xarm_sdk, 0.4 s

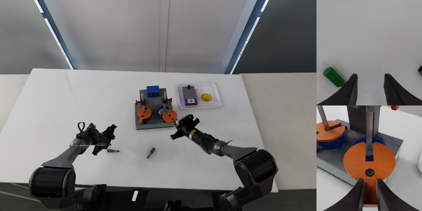R 347 -77 113, 69 53 -49, 61 -79 -1, 15. L 259 254 63, 34 -17 -93, 75 -55 37, 34. Camera -107 9 960, 55 1 -84, 4 -100 1
right.set_servo_cartesian([347.1, -76.6, 112.9, -179.2, -60.5, 36.7])
right.set_gripper_position(131)
left.set_servo_cartesian([258.6, 254.2, 62.6, 158.0, -3.2, 55.3])
left.set_gripper_position(288)

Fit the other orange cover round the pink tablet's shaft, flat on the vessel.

right.set_servo_cartesian([347.3, -76.5, 112.9, -179.2, -60.5, 36.8])
right.set_gripper_position(0)
left.set_servo_cartesian([237.9, 272.6, 59.3, 166.2, 9.5, 69.0])
left.set_gripper_position(294)
